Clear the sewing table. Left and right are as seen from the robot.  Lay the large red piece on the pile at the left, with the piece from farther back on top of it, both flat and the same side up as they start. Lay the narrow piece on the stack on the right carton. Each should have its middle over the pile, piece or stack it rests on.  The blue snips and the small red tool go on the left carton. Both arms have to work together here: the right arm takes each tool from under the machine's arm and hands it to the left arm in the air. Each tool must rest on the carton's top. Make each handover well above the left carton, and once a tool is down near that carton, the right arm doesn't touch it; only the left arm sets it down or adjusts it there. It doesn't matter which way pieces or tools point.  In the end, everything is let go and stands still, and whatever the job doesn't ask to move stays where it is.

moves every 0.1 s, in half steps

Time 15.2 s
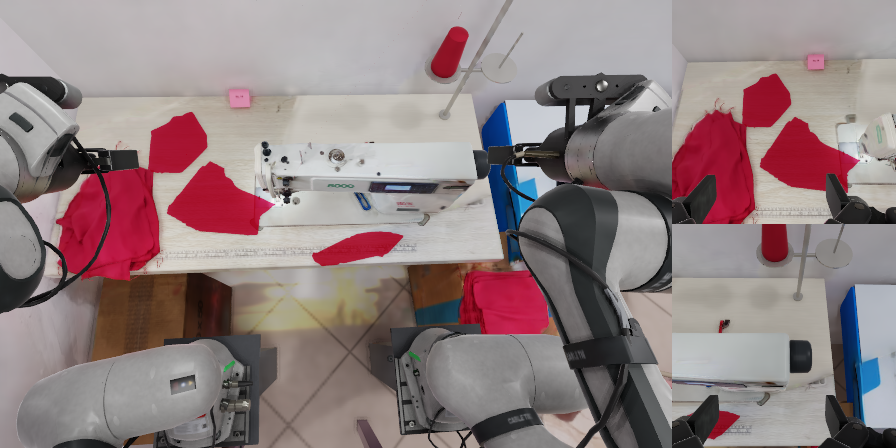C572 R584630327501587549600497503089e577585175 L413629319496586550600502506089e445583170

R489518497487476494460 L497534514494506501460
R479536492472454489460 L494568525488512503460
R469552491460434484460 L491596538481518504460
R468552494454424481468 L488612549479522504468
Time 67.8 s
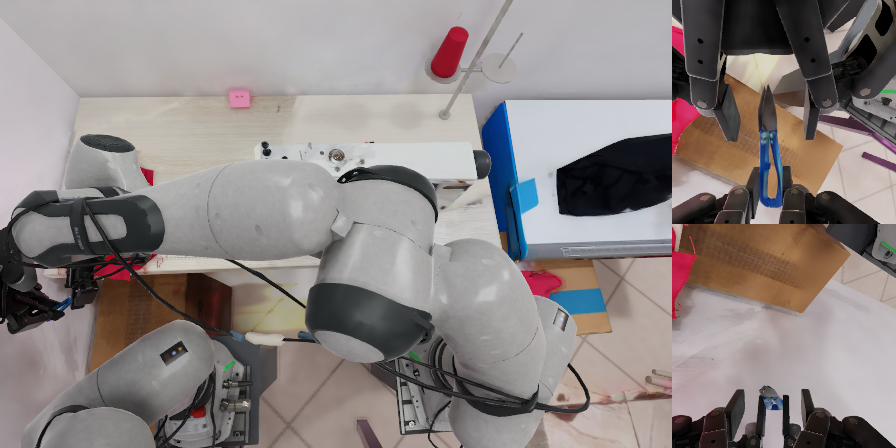C572 R379679269455569444555472421052e516589272 L371682261522596482555472421021e439558209

R562466552
R597448579503494501500 L481550481503492505490
R628434591506490499500 L465598461507484508490
R646430599510482497500 L449640439509476511490
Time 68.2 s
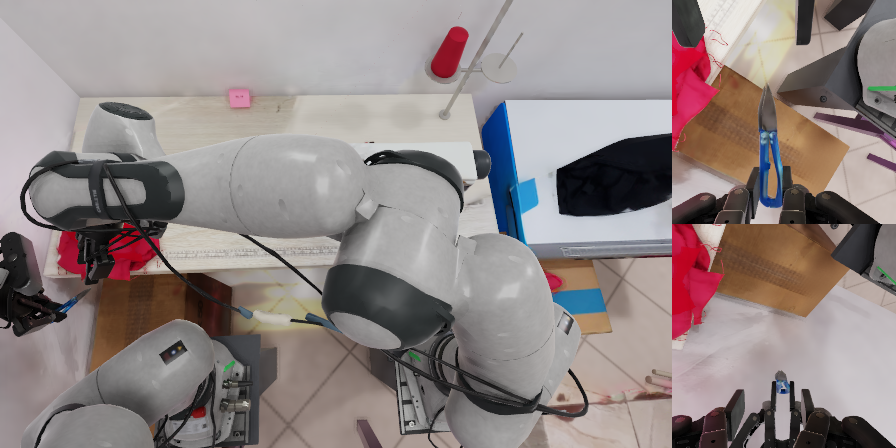C572 R388672282455569444557475422052e522585275 L369689260520597485559476423021e436557212

R654432601516476495500 L446662425509470511490
R655438602520470495500 L442668420509470511490
R653444602522468494500 L440668420507472512490
R648448602522468494500 L441668419505470511490
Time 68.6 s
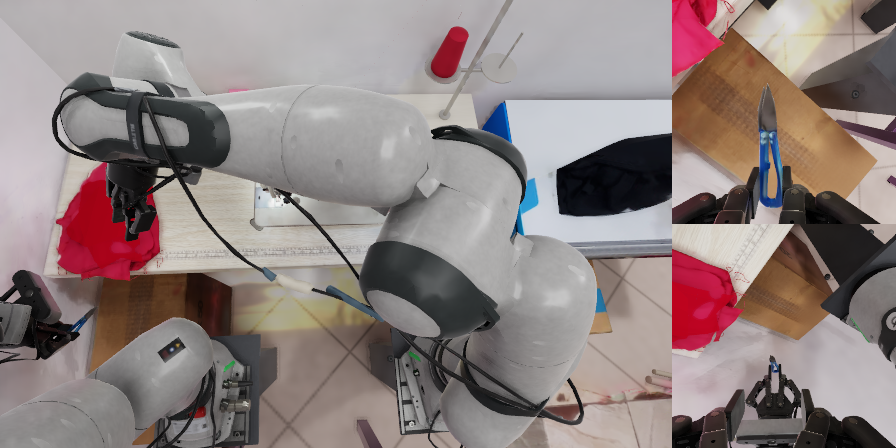C572 R409662301463575445567481428052e532578277 L362712251516599496571486431021e422557226

R642450603523468495500 L442670411501470513490
R637448606521468496500 L448674398497468514490e292594663
R634446609521468496500 L454680385495466515490e270620588
R634448609521466496500 L469688371494462513490e253642486
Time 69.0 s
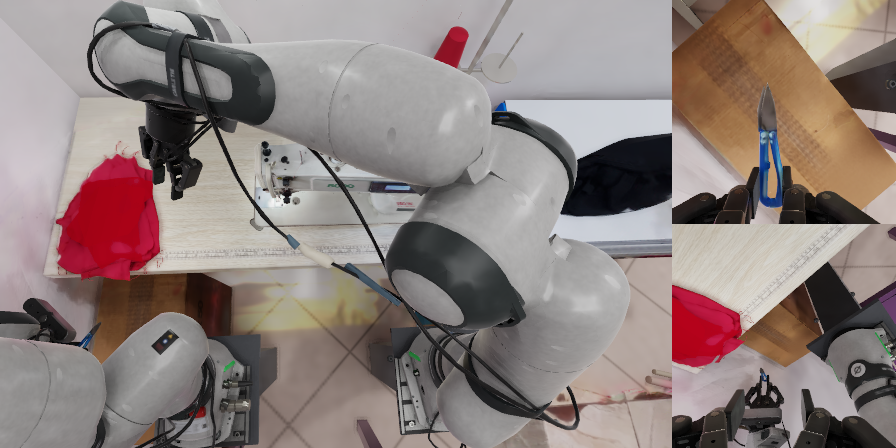C572 R429654319472581449577488438052e539574278 L356731240510600500580492441021e400564244

R634450609521466496500 L483696363497456511490e252666379
R635458608521466496500 L497698359500450512490e270688293
R639462605521468496500 L503702358503444512490e304708238
R644472602521468496500 L506704375504446514490e338724233
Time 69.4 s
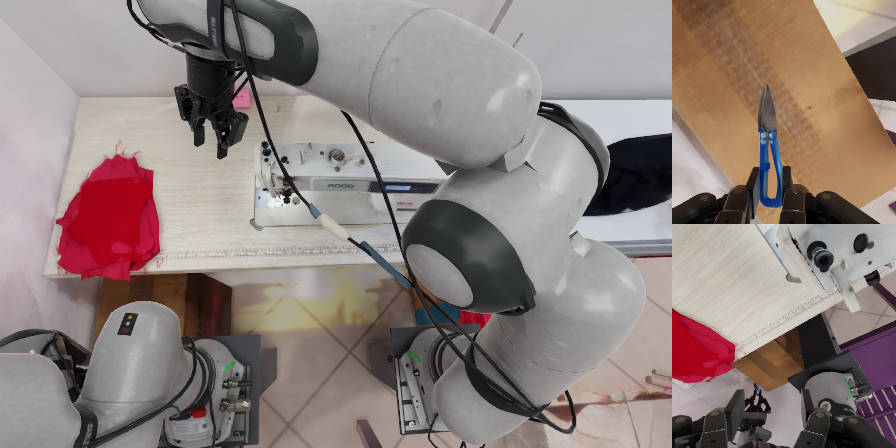C572 R450648337480587455586494450052e544573280 L356751223507600497589493454021e376581233

R649476599521468496500 L508708397506452513490e374734254
R655484593520470495500 L506688433505464511490e409716312
R657490590520470495500 L501662467502478508490
R660498583520470495500 L491614494500486507490
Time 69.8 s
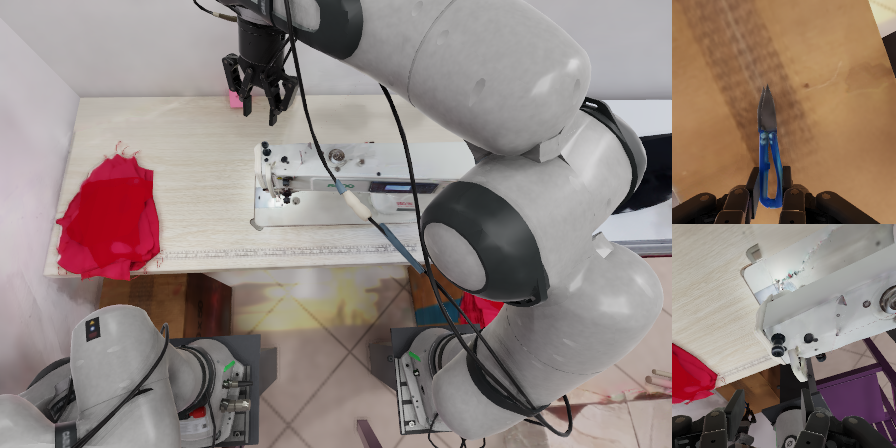C572 R473646353487592463592498462052e549572281 L361776212504600502595496468021e362607205

R662502578519470496500 L480572505497492507490
R666508573519470496500 L474534504497494507490e482538513
R669512566519472496500 L476512496496494505490e490512518
R668522565519472496500 L482500485496494505490
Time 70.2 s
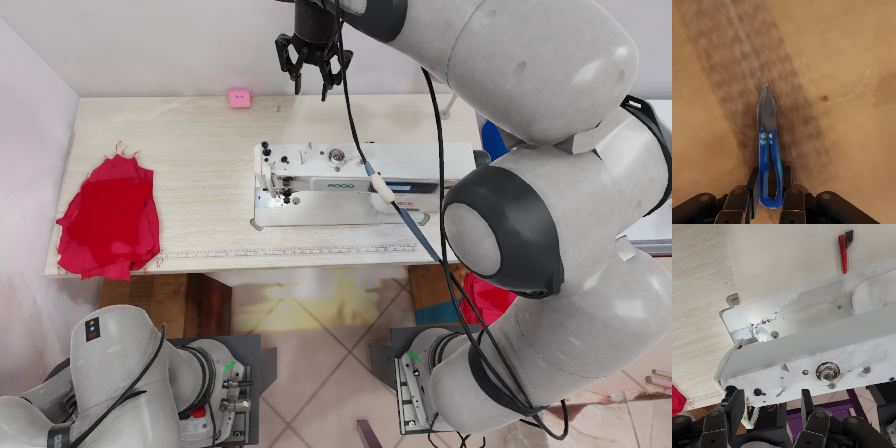C572 R497646367493595470597500475052e555570282 L359783215503600503595498469021e359616204

R661532566521472496500 L488496479495496503490
R648562567520474498500 L492496479495496503490e497494514
R637588564518474499500 L492496479495496503490
R613622555513478499500 L494494483494496501490
